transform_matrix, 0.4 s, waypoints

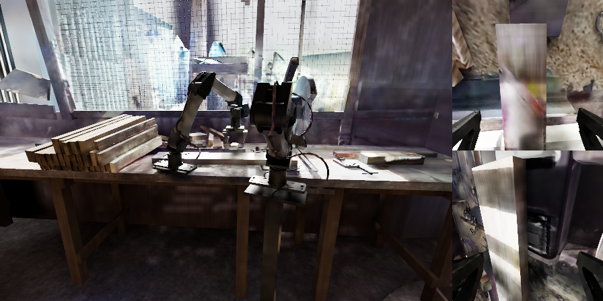R 209 -200 95, 60 17 -78, -73 -28 -62, 90. L 392 97 73, 8 1 -100, 32 -95 1, 89. Camera -741 -364 356, 88 40 -27, 42 -91 0
right matrix: 0.329 -0.731 0.598 0.209 -0.943 -0.285 0.170 -0.200 0.046 -0.620 -0.784 0.095; gripper: 0.090
left matrix: 0.943 0.323 0.078 0.392 0.323 -0.946 0.013 0.097 0.078 0.013 -0.997 0.073; gripper: 0.089

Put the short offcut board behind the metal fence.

right matrix: 0.330 -0.732 0.596 0.209 -0.943 -0.286 0.171 -0.200 0.045 -0.619 -0.784 0.095
left matrix: 0.943 0.325 0.068 0.385 0.324 -0.946 0.014 0.097 0.069 0.009 -0.998 0.056
